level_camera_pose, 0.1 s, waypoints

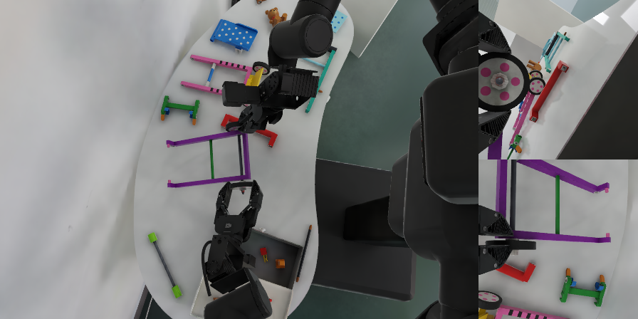R 11 804 298, -39 92 -3, -9 0 100, 13. L 10 846 140, 19 37 91, -90 43 1, 72. Camera 963, 0 97 24, 100 0 0
R503701325461592497491500600013 L502711285519537591410543501072

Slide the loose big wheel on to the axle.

R503701324460592497491500600000 L503711286519537591410543501088
